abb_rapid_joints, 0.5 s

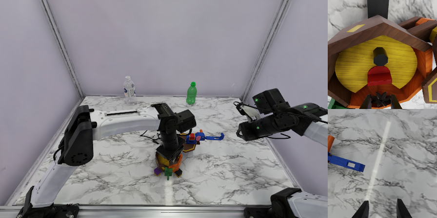R joints 20 59 54 -54 3 3, 247 -318 186, 51 14 -85, 27 -96 1, 30. L joints -65 132 119 -68 5 -111, 196 -46 86, 0 -17 -99, 72 -69 12, 25. Camera -174 1 659, 77 -1 -64, 0 -100 1
T_ROB_R: MoveAbsJ [20.3,59.2,54.4,-53.7,2.7,3.4], vmax, fine, tool0;
T_ROB_R: g_MoveTo 29.5;
T_ROB_L: MoveAbsJ [-64.7,131.6,118.6,-68.2,5.1,-110.6], vmax, fine, tool0;
T_ROB_L: g_MoveTo 25.3;

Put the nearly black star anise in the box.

T_ROB_R: g_MoveTo 29.7;
T_ROB_L: MoveAbsJ [-64.8,130.5,116.0,-66.0,4.9,-110.8], vmax, fine, tool0;
T_ROB_L: g_MoveTo 21.5;
